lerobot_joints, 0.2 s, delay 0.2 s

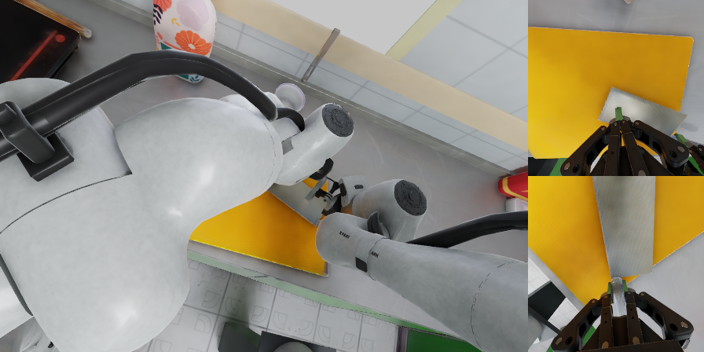R joints 40 -1 -39 -161 -2 160 -67, 373 -291 54, 0 0 -100, 94 -33 0, 24. L joints -44 31 1 -109 0 140 -53, 464 -128 61, 0 0 -100, 20 -98 0, 0. Camera 137 58 848, 37 -17 -91, 24 -93 27
{"right_j1.pos": 40.3, "right_j2.pos": -1.2, "right_j3.pos": -39.3, "right_j4.pos": -161.3, "right_j5.pos": -1.6, "right_j6.pos": 160.4, "right_j7.pos": -67.0, "right_grip.pos": 27, "left_j1.pos": -43.7, "left_j2.pos": 30.6, "left_j3.pos": 1.2, "left_j4.pos": -109.3, "left_j5.pos": -0.5, "left_j6.pos": 139.9, "left_j7.pos": -52.7, "left_grip.pos": 0}

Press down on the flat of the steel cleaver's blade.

{"right_j1.pos": 40.3, "right_j2.pos": -1.2, "right_j3.pos": -39.3, "right_j4.pos": -161.4, "right_j5.pos": -1.1, "right_j6.pos": 160.6, "right_j7.pos": -67.4, "right_grip.pos": 0, "left_j1.pos": -43.7, "left_j2.pos": 31.4, "left_j3.pos": 1.1, "left_j4.pos": -109.1, "left_j5.pos": -0.5, "left_j6.pos": 140.4, "left_j7.pos": -52.7, "left_grip.pos": 0}
